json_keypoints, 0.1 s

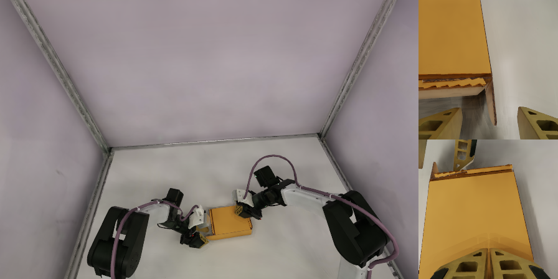R 323 -46 64, -2 74 -68, 100 -1 -4, 0. L 253 83 33, -23 -78 -59, -96 8 27, 41. Camera -41 63 884, 68 -2 -73, -7 -100 -3
{"right": {"points": [325.4, -134.1, 145.0, 313.2, -45.5, 64.3, 333.2, -45.8, 63.4]}, "left": {"points": [280.4, 176.8, 102.9, 223.7, 85.7, 41.0, 282.5, 81.1, 24.3]}}

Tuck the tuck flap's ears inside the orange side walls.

{"right": {"points": [335.6, -131.1, 132.0, 326.1, -43.1, 50.3, 346.1, -43.7, 49.8]}, "left": {"points": [275.4, 173.2, 97.3, 218.7, 82.2, 35.4, 276.5, 77.7, 18.6]}}
